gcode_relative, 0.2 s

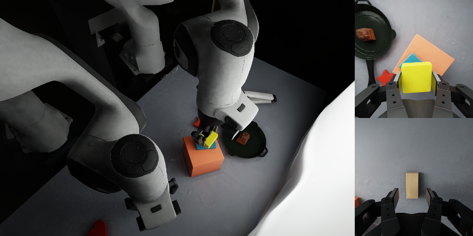R 454 -151 70, 0 0 -100, -40 -91 0, 47. L 455 68 160, 0 0 -100, 3 -100 0, 46. Camera 585 -200 701, -36 39 -84, 73 68 0

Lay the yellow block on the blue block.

T2 G91 G1 X-0.1 Y-0.1 Z-0.9 A0.0 B0.0 C0.0 S6.1
